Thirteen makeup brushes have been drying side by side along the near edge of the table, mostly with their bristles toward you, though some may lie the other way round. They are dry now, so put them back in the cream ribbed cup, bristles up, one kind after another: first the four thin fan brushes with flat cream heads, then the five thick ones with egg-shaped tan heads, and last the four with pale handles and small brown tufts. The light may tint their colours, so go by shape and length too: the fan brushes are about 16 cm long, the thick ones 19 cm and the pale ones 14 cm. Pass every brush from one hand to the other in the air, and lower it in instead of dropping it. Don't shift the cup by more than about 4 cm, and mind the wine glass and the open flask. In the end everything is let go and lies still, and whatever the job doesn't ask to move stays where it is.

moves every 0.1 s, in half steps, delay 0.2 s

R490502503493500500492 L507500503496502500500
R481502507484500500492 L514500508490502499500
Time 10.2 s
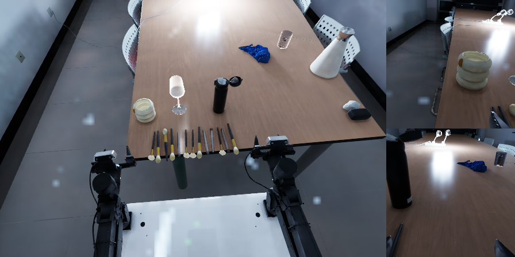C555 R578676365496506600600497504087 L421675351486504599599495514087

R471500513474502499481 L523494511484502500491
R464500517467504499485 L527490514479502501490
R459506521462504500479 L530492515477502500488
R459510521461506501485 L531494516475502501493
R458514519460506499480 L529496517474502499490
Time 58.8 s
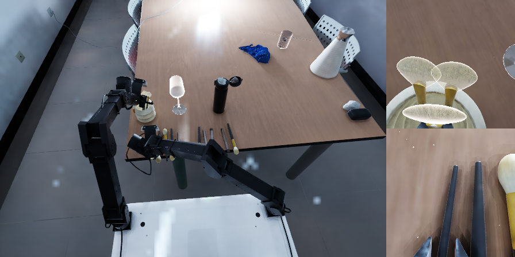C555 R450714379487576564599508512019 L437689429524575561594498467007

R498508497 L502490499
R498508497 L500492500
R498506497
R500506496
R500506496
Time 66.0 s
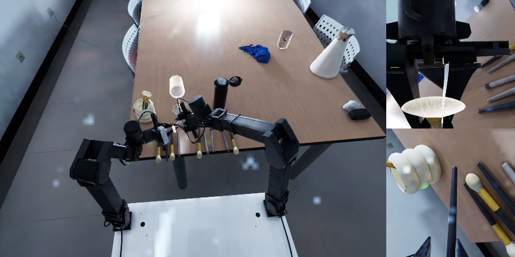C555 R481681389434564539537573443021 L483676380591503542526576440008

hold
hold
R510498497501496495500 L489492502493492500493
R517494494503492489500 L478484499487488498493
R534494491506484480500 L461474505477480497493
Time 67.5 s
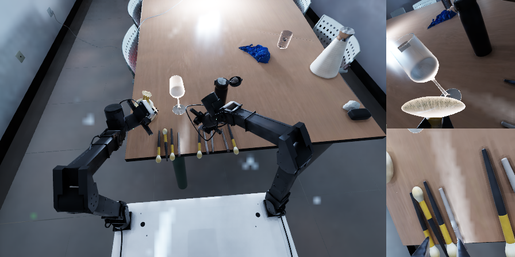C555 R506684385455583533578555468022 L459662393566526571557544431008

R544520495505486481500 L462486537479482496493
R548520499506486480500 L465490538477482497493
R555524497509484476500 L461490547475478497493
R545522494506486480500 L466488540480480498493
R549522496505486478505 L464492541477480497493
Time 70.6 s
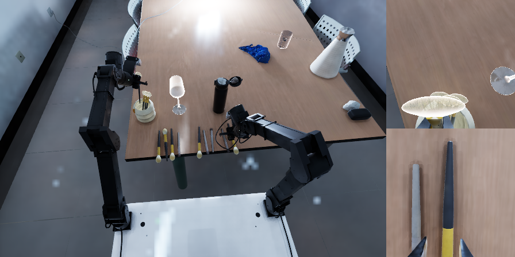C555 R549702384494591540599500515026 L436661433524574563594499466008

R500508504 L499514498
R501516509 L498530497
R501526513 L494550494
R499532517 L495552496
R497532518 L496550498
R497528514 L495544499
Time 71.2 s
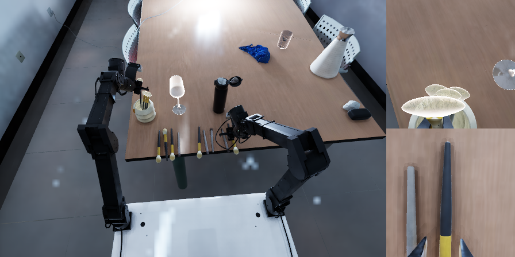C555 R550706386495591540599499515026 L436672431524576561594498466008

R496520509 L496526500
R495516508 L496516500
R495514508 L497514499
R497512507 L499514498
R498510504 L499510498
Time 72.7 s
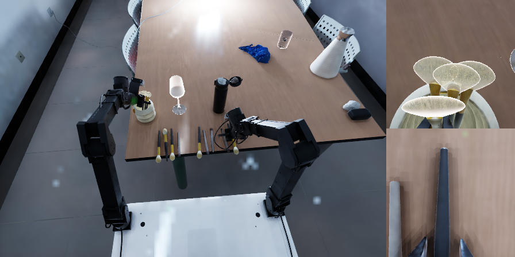C555 R549714390495591541599499514026 L434688430523575562594499467008

R496502498 L502490499
L500492500
hold
hold
hold
hold
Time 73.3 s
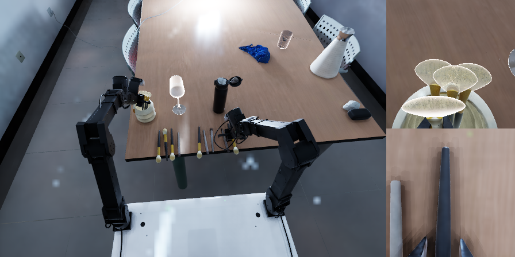C555 R549714390494591540599500515026 L434687430524574563594499466008

R500500500500500500474 L500500500499500498518
R500500500500500500474 L500500500500500500518
R502500499502500499486 L500500500498500501513
R502500499502500499489
R503500501499500498489
R503500501499500498489
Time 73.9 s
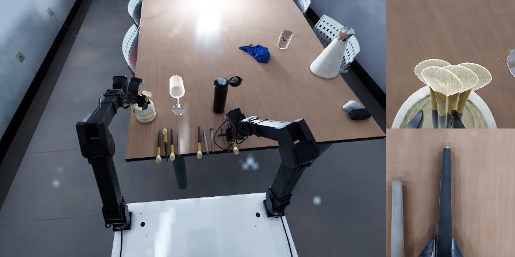C555 R549714390494591541599500515012 L435687430524574563594498466024

hold
R499484498498502504490 L497492490505504501500
R495468499495504508490 L495482480512510500500
R476446498489510521490 L497466464522520501500
R459432502486514532490 L500452458532526502500
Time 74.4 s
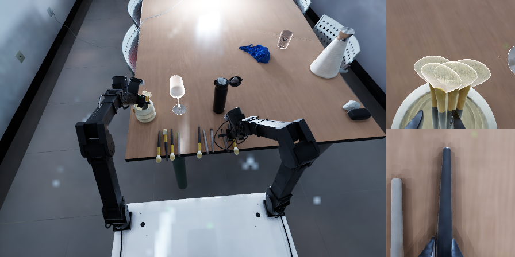C555 R549712389494592538599501514012 L434687427525573563593499464024

R466454497490512525490 L506464471524520502500
R459462494487512524490 L512468469524522502500
R446460496483516529490 L517474455527526502500
R429454499482518536490 L523472442533530501500
R423460493481518538490 L528468443537530503500
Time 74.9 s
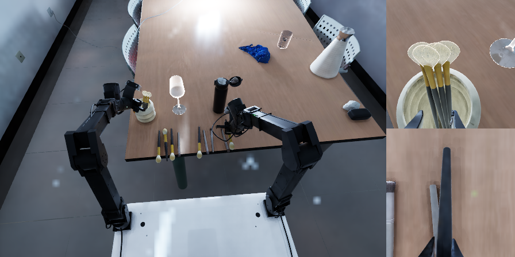C555 R541701390480593532598521502012 L435680417536561570586508449024

R421464494479518539490 L537474442537532503505
R421464497479518539490 L541480440537532503505
R447476497485512525490 L526486463524522502500
R446478496487512524490 L528488462524520502500
R434474496485514530490 L536494448527524502500
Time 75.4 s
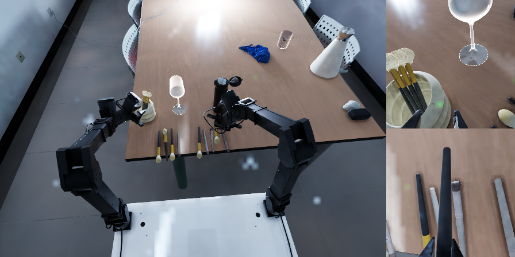C555 R526694390462589524590542487012 L441675404550545574574523437028

R443476499488510526490 L532494460522520501500
R440474501489512528490 L533492461524520502505
R431474502485514530490 L540498450527524502505
R444476504490512525490 L535498458520520502500
R437474501489510528490 L538494458522522501500
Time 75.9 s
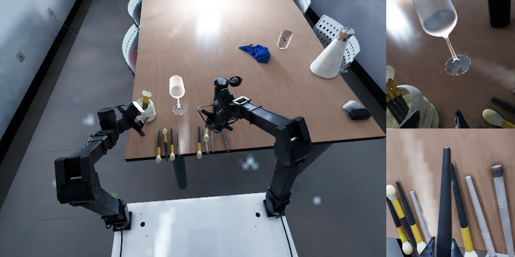C555 R515691389449584520580554473012 L447675394559533573564535432031

R428472502486514532490 L544498450527524502500
R443474502491510527490 L536500459522520501500
R437472501489510528490 L537496461524520502500
R427472503486514532490 L542498453527524502500
R442476505491510527490 L535498462520520502500
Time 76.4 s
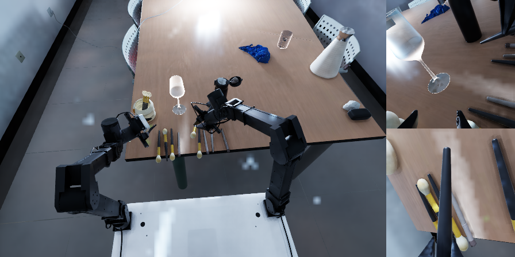C555 R500688388436575518565565460012 L456675384571522568552549430032

R437474501489510528490 L537496468522520501505
R428472502486512532490 L545500466526524501505
R444478504490510525490 L536502471522520501500
R448476499491506524490 L542500488523520503500
R452478501493508523490 L552500501524522502500
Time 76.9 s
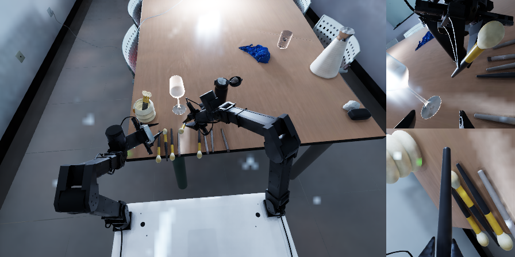C555 R487685389425564519547571447012 L466675375581511557539562432037

R463480501494506518490 L542500503519518500500
R478484499497502511490 L533496508515512502500
R491488501501500506490 L532498511513510502500
R494488501 L533502512510510501500
R495490503 L524502513507506500500
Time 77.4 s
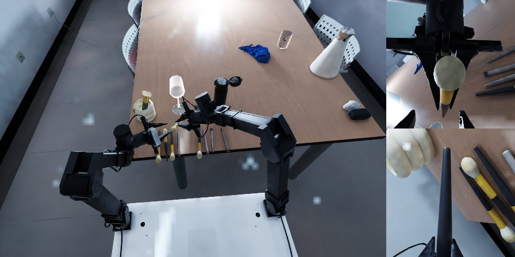C555 R481683389421558520538572442012 L475675377588505548530572437037

R495490503 L518500510505504501500
R497490502 L514502508504502500500
R497492499 L513504506
R497494499 L513504506502502499500
R498496501 L514502508
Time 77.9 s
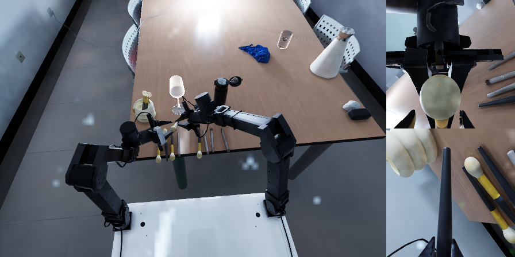C555 R481683389420557520537573442012 L479675379589503545527575439037

L514504508500502500500
L509504504
L502504503
L501504502
L500506500
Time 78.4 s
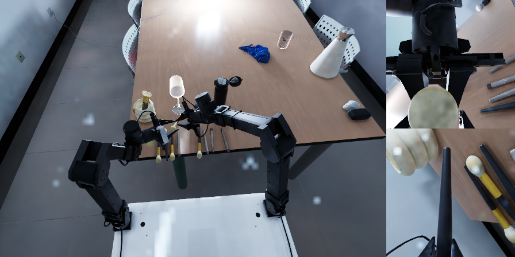C555 R480683389420556520537573443012 L482674380590503543526576440037

L500506500
L500506500
L500504500
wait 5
L500500500500500500463
L500500500500500500463
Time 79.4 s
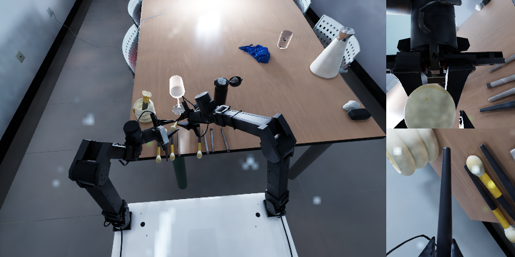C555 R480683389420556520537573443012 L482675380590503544527575440037

L500500500500500500477
L500500500500500500488
L500500500500500500488
L500500500500500500488
R500500500500500500516
R500500500500500500516
R500500500500500500513
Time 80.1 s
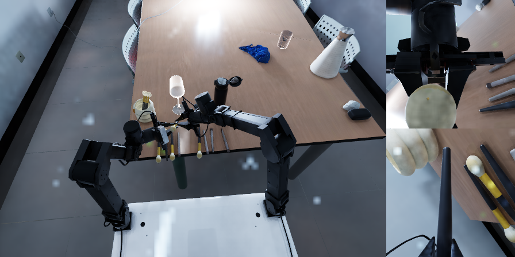C555 R480683389420556520537573443014 L482675380590503544527575440013

hold
hold
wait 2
R508498498501498495500 L488492500495496499490
R514494496504496488500 L478486499489490497490
R525498492510492478500 L462472502479480496490
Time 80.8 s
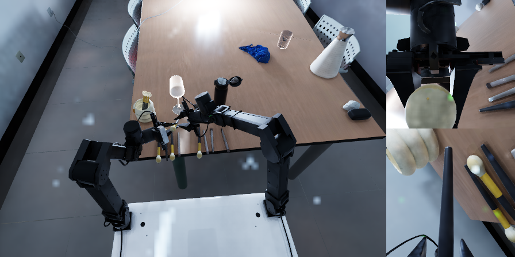C555 R480682389420556520537573443027 L482675380590503544527575440013

R531500490513490471500 L451466509472474496490
R536508490514488466500 L444468520466472497490
R535514488515488463500 L444472527463472497490
R537520487515488463500 L446474535465470496490
R534522486516486465500 L446474538465470496490
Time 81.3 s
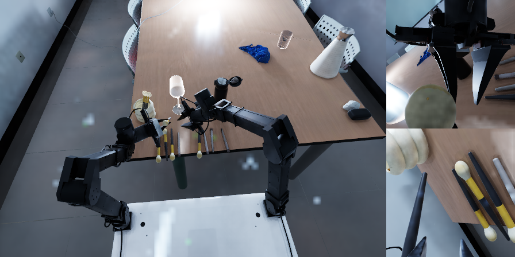C555 R485681388429568519553569451027 L473668382581510557539563433013

R532524487514486466500 L445474545465470496490
R532524487516486465500 L446474547466472495490
R530526488516488465500 L449476550466472495490
R530528488514488466500 L449480555466472495490
R524518493509492476500 L467490534476482496490
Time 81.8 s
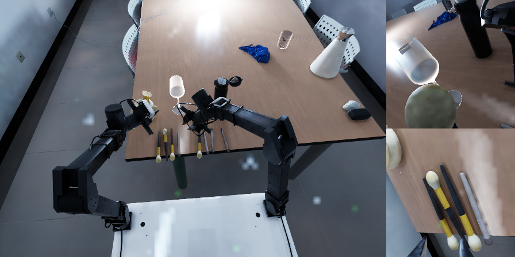C555 R492686385446582521574558465027 L460661393567524570557545431013

R524520493509492476500 L467490534476482496490
R525524492510490470500 L463484546474480495490
R521522492509492476500 L467484539482482497490
R524526493509492473500 L469490538477480497490
R528530492512490469500 L464486548472478496490
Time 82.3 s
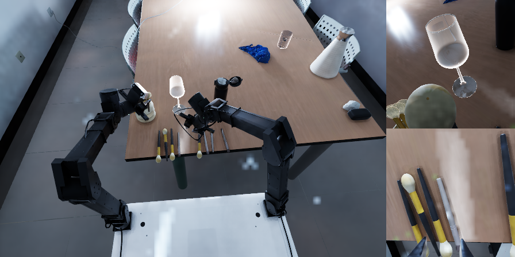C555 R496689383460588524586546476027 L451657404555537575570529434013

R524528493508492474500 L471488534482482497490
R525530492508492471500 L471496534479482496490
R530532491511492468500 L468492548474478495490
R533538489513490464500 L465492559469472495490
R533538489513490464500 L470500551466472495490
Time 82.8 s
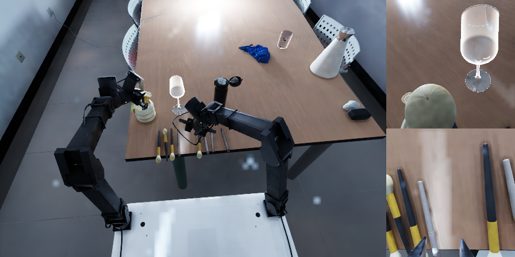C555 R499693382473592530594532485027 L444655414544549575579518442013

R526526493509492473500 L481504530476480496490
R525522494509494476500 L489508523479484496490
R523522495507494477500 L494504525482486497490
R523524495507494477500 L495506526485486498490
R522520494506494480500 L495508519485488498490
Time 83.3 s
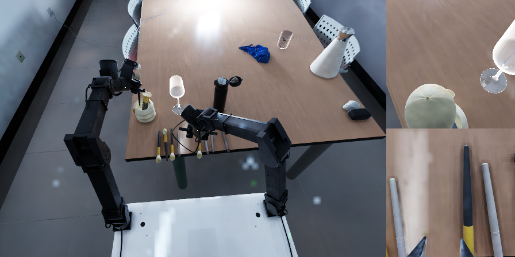C555 R503698380488593536599515494027 L439655426532563571589506455013

R520516497504498484500 L496502509490492499490
R515512498503498486496 L499502505492494498490
R515512498503498486500 L502502508495494499490
R517512497505498485500 L503504510495494499490
R518514496505498485500 L503506510493494500490
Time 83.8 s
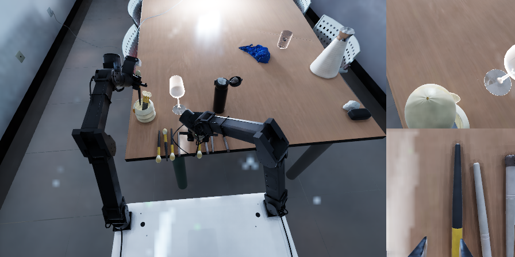C555 R505700380495592539600506498024 L438657430527569567593501462013

R517514497503498486500 L502504511493494500490
R513510499503498489500 L501502506495496499490
R512508500504498491500 L500500500
R512506500502500492500 L499496498
R512506500500500493500 L499494498
